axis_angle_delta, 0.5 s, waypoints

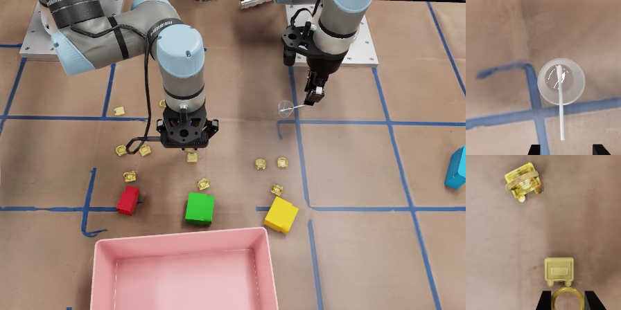R 407 -30 39, 0 1 -100, 1 -100 -1, 24. L 294 257 85, 0 -2 -100, -99 16 -1, 36. Camera 866 16 804, -49 6 -87, 2 100 6

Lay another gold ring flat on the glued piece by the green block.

right position: 0.3 0.5 -0.3; rotation: -0.53 0.66 0.53 0.4; gripper: 1.5
left position: 0.0 0.0 0.0; rotation: 0.08 -0.94 -0.33 0.1; gripper: 3.6
